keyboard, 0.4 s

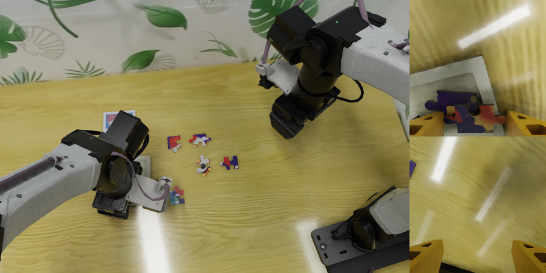R 178 623 308, 0 100 -1, 75 1 67, 55. L -165 737 187, 0 100 1, -20 1 -98, 50. Camera 753, 0 92 40, 100 0 0

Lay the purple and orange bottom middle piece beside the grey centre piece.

L> d8 r27 w18 i5 l2 x3
